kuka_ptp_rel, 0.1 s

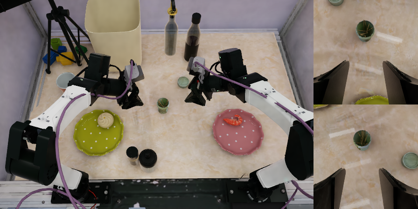R joints 20 85 59 -19 -45 -35, 314 -76 168, 22 84 -50, 97 -26 -1, 51. L joints -17 84 58 -23 46 38, 308 102 158, 22 -82 -52, -96 -29 4, 52. Camera -159 30 953, 48 1 -88, -1 -100 -1

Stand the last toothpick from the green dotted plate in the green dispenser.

R: GRIP(51.5)
L: PTP_REL {A1 -0.03, A2 0.04, A3 0.07, A4 -0.07, A5 -0.12, A6 0.07}
L: GRIP(52.2)
